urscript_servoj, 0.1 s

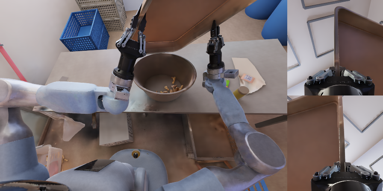R joints -163 -27 117 64 155 42 -72, 639 -445 1056, 49 24 84, 69 -69 -21, 12. L joints 125 77 -107 -107 -53 11 -76, 492 -179 1208, 58 -40 70, 4 -85 -52, 11. Camera 155 -218 1380, 44 13 -89, 5 -99 -12
servoj([-2.8476, -0.4701, 2.0478, 1.1214, 2.7132, 0.7284, -1.2527]) # right
rq_move(226) # right
servoj([2.1874, 1.3375, -1.8599, -1.8650, -0.9258, 0.1893, -1.3234]) # left
rq_move(227) # left

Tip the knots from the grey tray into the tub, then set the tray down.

servoj([-2.8506, -0.4852, 2.0703, 1.1031, 2.7308, 0.7351, -1.2868]) # right
rq_move(255) # right
servoj([2.2371, 1.3289, -1.9032, -1.8792, -0.8450, 0.2524, -1.3130]) # left
rq_move(255) # left
